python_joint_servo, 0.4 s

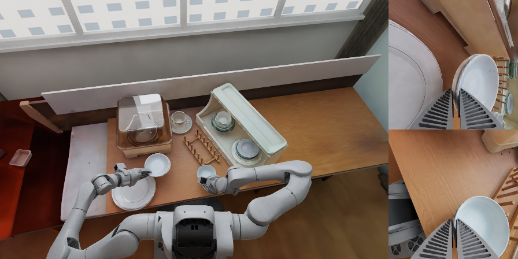R joints 14 -62 -115 -153 84 -58 -43, 332 -73 75, 37 26 -89, 92 -24 31, 6. L joints 119 58 -34 -118 -146 40 37, 383 257 102, 47 -52 -71, 46 -54 70, 11. Camera -164 23 1414, 55 -2 -84, 0 -100 3
right.servo_j([0.241, -1.086, -2.000, -2.672, 1.464, -1.012, -0.743])
right.gripper.move(0.006)
left.servo_j([2.071, 1.014, -0.588, -2.066, -2.554, 0.701, 0.639])
left.gripper.move(0.011)

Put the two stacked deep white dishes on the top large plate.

right.servo_j([0.242, -1.106, -2.004, -2.677, 1.459, -1.011, -0.742])
right.gripper.move(0.000)
left.servo_j([2.310, 0.742, -0.849, -2.062, -2.507, 0.892, 0.587])
left.gripper.move(0.000)
